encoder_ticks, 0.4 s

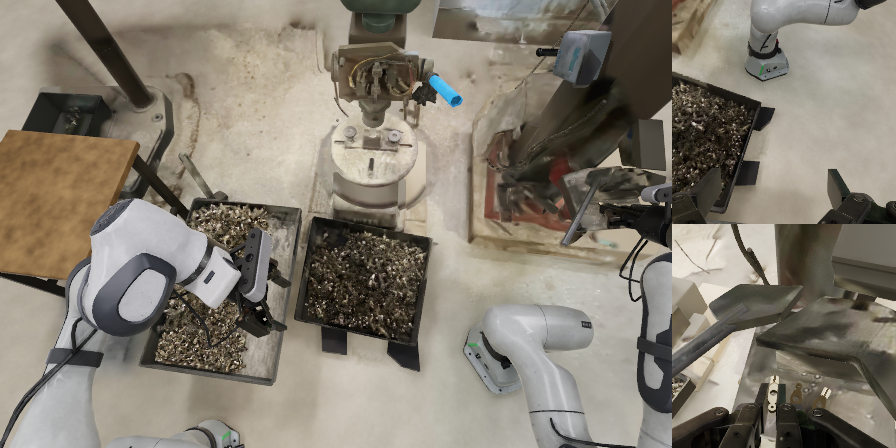R joints -22 -82 -27 -148 -9 105 -29, 185 -695 518, 66 -7 -75, -11 -99 0, 10. L joints -23 -27 -12 -107 -42 81 62, 189 82 600, -36 -47 -80, -92 30 24, 88. Camera 6 10 1319, 40 -10 -91, -31 -95 -4
1802,1114,1739,361,1946,3245,1717,10,1781,1739,1910,828,1573,2967,2754,88

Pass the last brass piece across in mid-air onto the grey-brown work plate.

1791,1099,1733,322,1954,3274,1706,0,1781,1739,1910,828,1573,2967,2755,88
